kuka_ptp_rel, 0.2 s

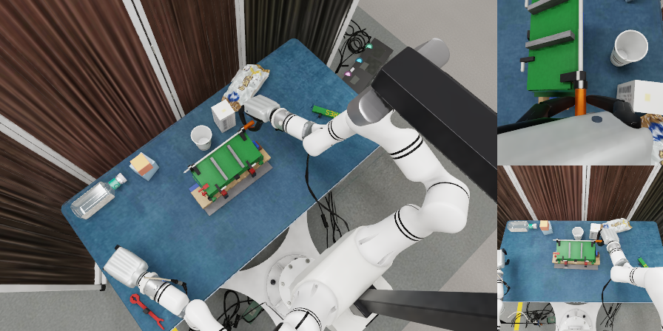R joints 102 -74 -20 -95 9 45 2, 521 -104 185, 0 49 -87, 100 -1 -1, 13, tips -9 82 127, -8 119 133, -15 88 81, -33 87 76, -52 92 73. L joints 9 -125 -86 -83 -97 -13 -103, 446 438 98, 39 0 -92, 87 33 37, 29, tips -7 72 137, -6 124 144, 6 89 89, 23 90 84, 42 97 82. Camera 139 207 1201, 26 -21 -94, -64 -77 0

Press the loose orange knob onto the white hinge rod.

R: GRIP(0.0)
L: PTP_REL {A1 -4.93, A2 8.11, A3 4.13, A4 2.50, A5 -23.69, A6 -8.42, A7 0.45}
L: GRIP(35.6)
